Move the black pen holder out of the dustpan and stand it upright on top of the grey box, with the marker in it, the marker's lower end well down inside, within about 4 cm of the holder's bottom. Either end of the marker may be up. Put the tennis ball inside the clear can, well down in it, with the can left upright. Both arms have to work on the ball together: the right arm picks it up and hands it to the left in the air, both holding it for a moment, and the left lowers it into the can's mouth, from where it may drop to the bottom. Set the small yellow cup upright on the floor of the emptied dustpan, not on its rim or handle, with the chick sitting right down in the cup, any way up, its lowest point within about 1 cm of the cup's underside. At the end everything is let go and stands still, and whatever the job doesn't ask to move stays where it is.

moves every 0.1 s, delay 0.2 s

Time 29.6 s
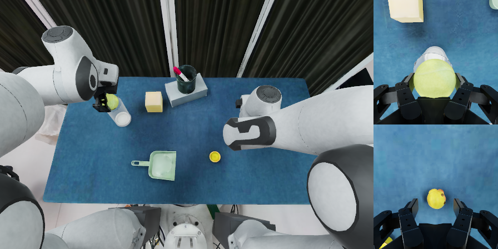C568 R558708323500600500600500499058e562555253 L424671341499600500500500400062e437548240

R499503504500499500460 L502508503500500499523
R498501503500499500460 L502507504500500499523
R498499501500499500460 L502507504499500499523
R499498500500499500460 L502506503499500499517
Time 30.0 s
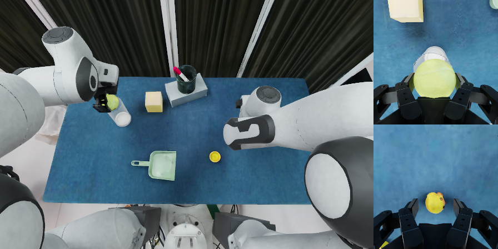C568 R558709324500600500600500499050e562556255 L424671341499600500500500400065e437548240

R500498499500500500472 L502506503
R500498499500500500476 L502506503
R500498499500500500476 L502506503
R500498499500500500476 L502505504
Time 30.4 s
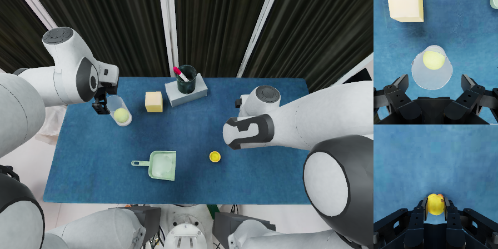C568 R557710324500600500600500500024e562557256 L424672341499600500500500400085e437548240

R500498499 L501503504
R500498499 L501501504
R500498499 L501498504
R500498499 L501497503
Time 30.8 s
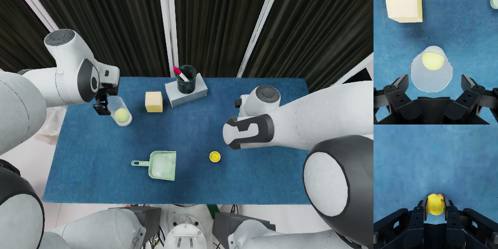C568 R557710324500600500600500500024e562557256 L424673341500600499500499400085e436549241

R500488499 L501488501
R500478499 L500480499
R496461494500496500490 L499466497
R491446490500493500490 L497453495
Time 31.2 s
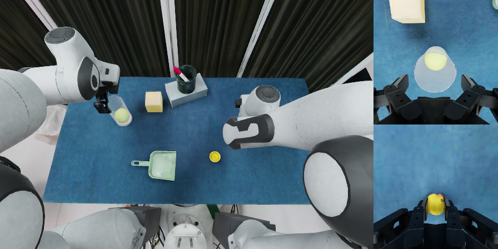C568 R558709324500600500600500500024e562556255 L424673343500600500500500400085e436549242

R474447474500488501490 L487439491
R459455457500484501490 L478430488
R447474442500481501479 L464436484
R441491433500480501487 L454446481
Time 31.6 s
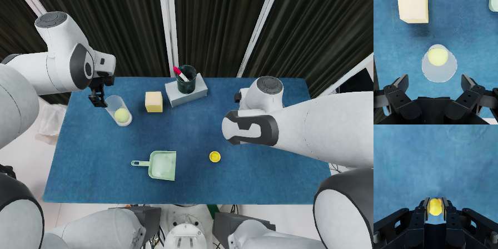C568 R554697324501600500600499507017e560552244 L422663345499600499501499400085e437548239

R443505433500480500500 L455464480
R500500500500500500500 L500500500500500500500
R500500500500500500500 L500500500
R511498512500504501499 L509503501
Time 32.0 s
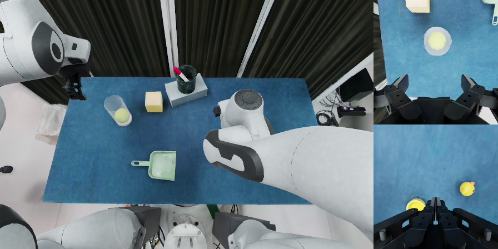C568 R536693309501600499597499526001e555548231 L410648343499600500503500400085e437547233

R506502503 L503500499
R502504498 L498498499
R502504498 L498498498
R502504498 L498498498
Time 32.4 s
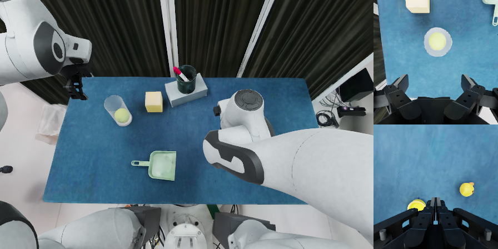C568 R537692310500600501597499524001e555548230 L412649344499600500502500400085e437548233

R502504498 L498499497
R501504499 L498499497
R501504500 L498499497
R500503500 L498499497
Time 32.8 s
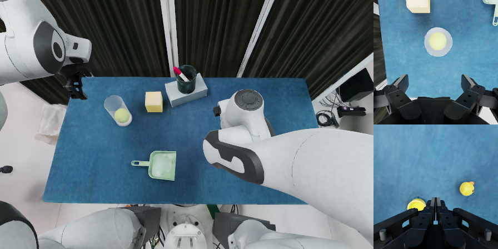C568 R538692310501600500597499524001e555548230 L412649344499600500502500400085e437548233

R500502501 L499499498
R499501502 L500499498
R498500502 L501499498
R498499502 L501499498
